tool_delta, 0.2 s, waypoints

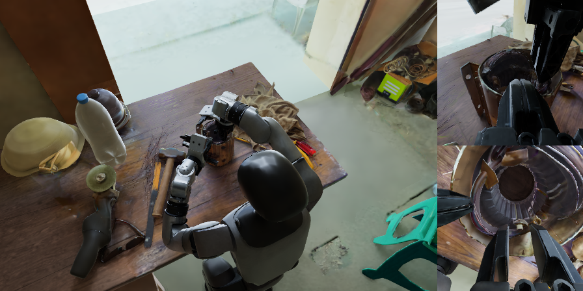R 20 837 631, -5 100 2, 44 0 90, 21. L -30 822 603, 43 18 88, 90 2 -44, 0. Camera 973, 0 82 58, 100 0 0

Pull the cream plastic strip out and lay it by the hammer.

R497500507501499500499 L485503502499495498500
